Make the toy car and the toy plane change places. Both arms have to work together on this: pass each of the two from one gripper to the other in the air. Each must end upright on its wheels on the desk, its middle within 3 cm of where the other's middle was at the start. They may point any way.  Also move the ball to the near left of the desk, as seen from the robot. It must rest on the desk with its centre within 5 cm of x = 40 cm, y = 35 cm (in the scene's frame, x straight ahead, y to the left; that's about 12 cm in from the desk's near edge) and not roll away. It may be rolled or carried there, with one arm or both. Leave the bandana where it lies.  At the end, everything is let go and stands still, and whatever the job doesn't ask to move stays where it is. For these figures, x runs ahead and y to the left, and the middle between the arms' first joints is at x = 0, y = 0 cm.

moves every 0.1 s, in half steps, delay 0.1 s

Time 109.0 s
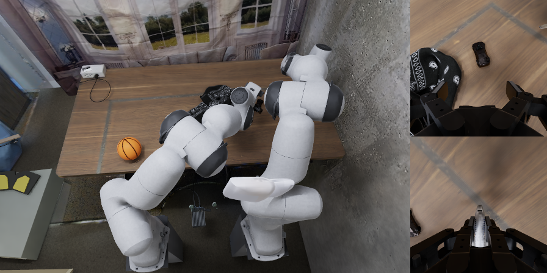C560 R611759451493599490577499436014e566643362 L552758446530582549579508439085e485654333

R423476444504524498490 L443476470491520507500
R424476440504526498490 L443478470491520507500
R422478438506528499490 L441478470491522507500
R417478433506530497490 L437476467489526507500
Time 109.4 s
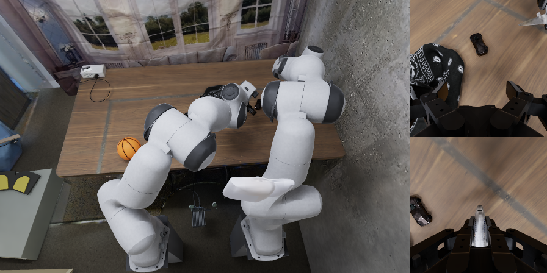C560 R600757446492599491569499427014e561637356 L545753441532584543570509429085e476645333

R428480440504526496490 L442480476489520505500
R422480438504526498490 L440474476489520505500
R420478437504528498490 L438474475491522505500
R416478435506530499490 L435472469491526505500
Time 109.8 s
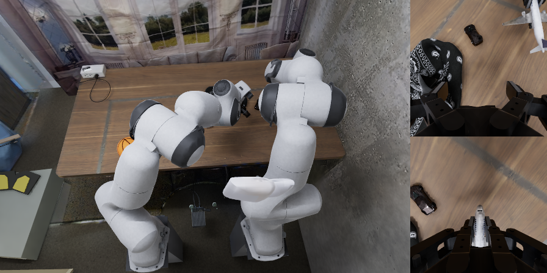C560 R588755440491599492558498418014e558631348 L537750435535587535559509419085e468638332

R430482442506526499490 L444478476492520503500
R426482440506526501490 L440476476492520503500
R422480438506528501490 L440474474492522503500
R415480433506530501490 L437472471492524503500
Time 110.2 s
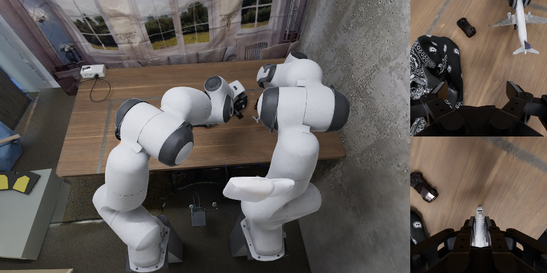C560 R577753434491599493547498412014e556627341 L530746431536589529547509412085e460633329

R426482440506524501490 L446476476492520501500
R422482440506526501490 L444472476492520499500
R418482437506528503490 L442472474492522499500
R410482434506530503490 L439470471490524497500
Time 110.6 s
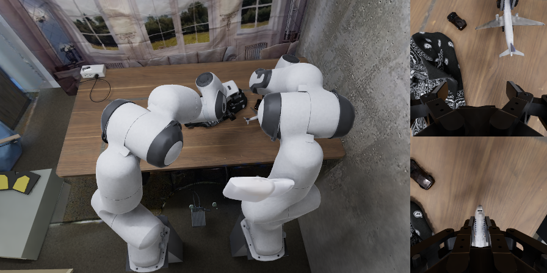C560 R567751428490599495535498406014e555623334 L523743426537590522534509406085e454628326

R424484442506524503490 L448474478492518497500
R422482440506526503490 L448470476492518495500
R420482439506528503490 L451468473493520493500
R412482435506530503490 L447468468491522493500
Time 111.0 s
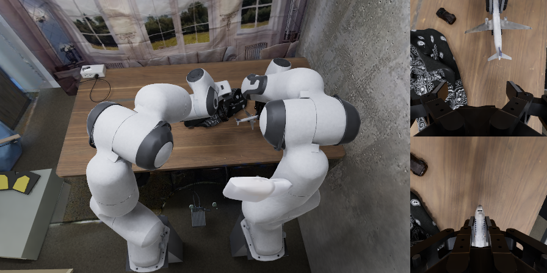C560 R556749423490599496523498403014e555621327 L515740421538591515521507403085e449625322

R426484442506524503490 L456470477493516491500
R424484440506524503490 L454468477493516491500
R422484440506528503490 L452466475493520489500
R416484435506530503490 L449464471491522489500
